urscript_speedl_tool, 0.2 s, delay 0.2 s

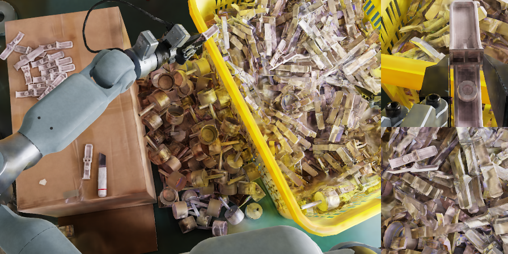R 445 913 397, -44 57 69, 83 -2 55, 101. L 30 978 533, 70 47 54, 61 2 -80, 21. Camera 1105, 0 96 28, 100 0 0

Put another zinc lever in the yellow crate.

speedl(in_tool([0.000, 0.000, 0.000, 0.00, 0.00, 0.00]), a=5) # right
rq_move(0) # right
speedl(in_tool([0.093, 0.197, 0.205, 0.00, -0.03, -0.01]), a=5) # left
rq_move(255) # left
